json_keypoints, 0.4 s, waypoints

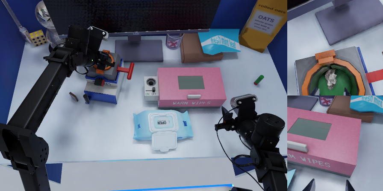R 307 -310 157, 87 15 -47, 17 -99 -1, 35. L 524 135 180, 58 -29 -76, -45 -89 0, 29. Camera 7 20 851, 46 -5 -89, -6 -100 2
{"right": {"points": [203.4, -328.3, 213.7, 302.7, -282.8, 157.0, 312.1, -337.0, 156.7]}, "left": {"points": [454.9, 170.4, 271.4, 513.0, 113.4, 179.9, 535.4, 157.3, 180.0]}}

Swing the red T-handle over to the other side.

{"right": {"points": [203.4, -328.3, 213.8, 302.8, -282.9, 157.1, 312.2, -337.0, 156.8]}, "left": {"points": [424.3, 160.6, 284.0, 494.7, 111.4, 196.5, 519.4, 153.7, 207.0]}}
